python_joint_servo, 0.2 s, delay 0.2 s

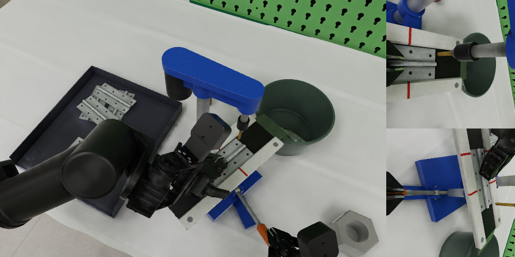R joints 11 -45 11 -123 -24 42 27, 410 -181 121, 49 59 -64, 77 -64 0, 0. L joints -26 18 -41 -109 72 60 56, 486 -22 169, 67 -27 -69, -37 -93 1, 7. Camera 216 -96 772, 46 23 -86, 45 -89 0
right.servo_j([0.197, -0.785, 0.195, -2.145, -0.414, 0.731, 0.476])
right.gripper.move(0.000)
left.servo_j([-0.456, 0.311, -0.711, -1.897, 1.260, 1.054, 0.980])
left.gripper.move(0.007)

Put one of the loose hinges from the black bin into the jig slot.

left.servo_j([-0.482, 0.306, -0.729, -1.865, 1.260, 1.039, 0.970])
left.gripper.move(0.000)
